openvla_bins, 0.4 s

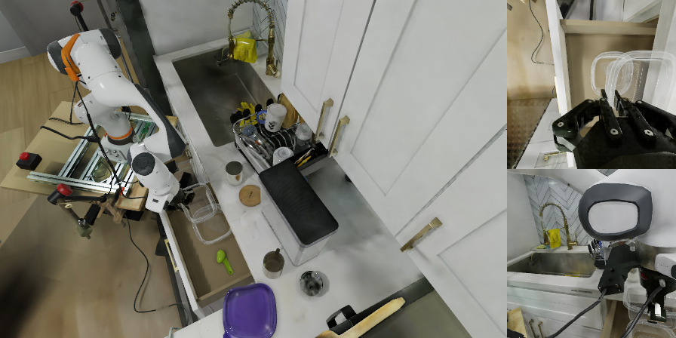R -265 148 1169, 15 48 87, 89 -44 9, 14. Camera 1092, -1 -56 -83

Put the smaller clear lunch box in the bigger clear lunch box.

127 131 132 128 128 128 0
